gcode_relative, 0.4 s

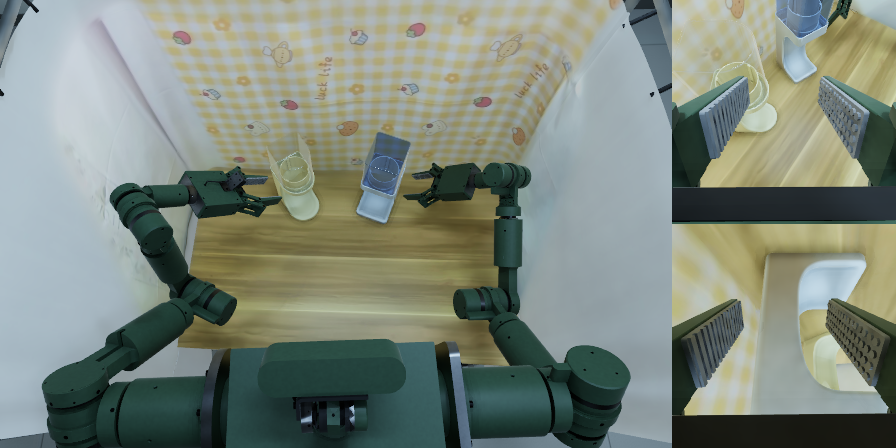R 587 -247 117, 30 60 -74, -91 41 -3, 64. L 471 144 370, 36 -60 -71, -85 -53 2, 55. Camera 30 -4 1302, 35 -1 -94, -3 -100 0

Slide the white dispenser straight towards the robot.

T1 G91 G1 X3.1 Y1.4 Z0.4 A0.4 B0.5 C0.1 S65.5
T2 G91 G1 X-0.5 Y-3.1 Z-1.2 A0.0 B0.0 C-0.9 S54.6
